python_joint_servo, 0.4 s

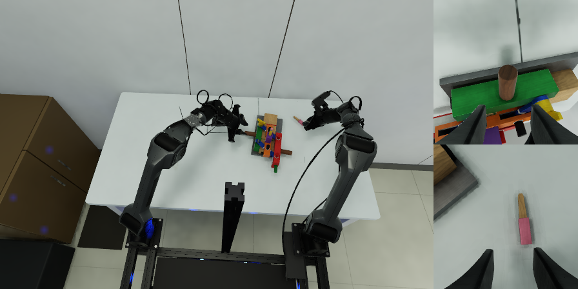R joints -18 126 -93 39 49 -80, 497 -362 63, 38 35 -86, 64 -77 -3, 35. L joints -30 134 -111 -38 49 -88, 429 -65 91, 11 -63 -77, 96 -14 25, 39. Camera -179 21 1016, 49 3 -87, 4 -100 -1
right.servo_j([-0.314, 2.198, -1.615, 0.673, 0.863, -1.399])
right.gripper.move(0.035)
left.servo_j([-0.516, 2.341, -1.932, -0.664, 0.849, -1.530])
left.gripper.move(0.039)

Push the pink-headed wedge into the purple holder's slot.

right.servo_j([-0.333, 2.269, -1.757, 0.637, 0.952, -1.443])
left.gripper.move(0.040)
